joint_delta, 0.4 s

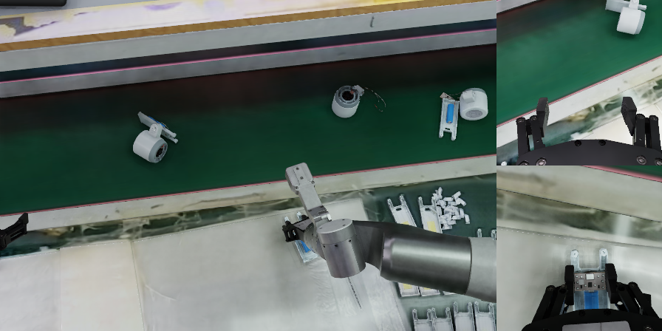R joints 71 43 -93 -113 123 22 -64, 439 -102 40, 49 11 -86, 22 -98 0, 29. L joints -1 52 -29 -103 -17 58 -59, 468 421 228, 75 -33 -57, -41 -91 -1, 70. Camera 125 50 1036, 42 -6 -91, -15 -99 0

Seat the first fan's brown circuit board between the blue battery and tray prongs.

R512499479502501488509494
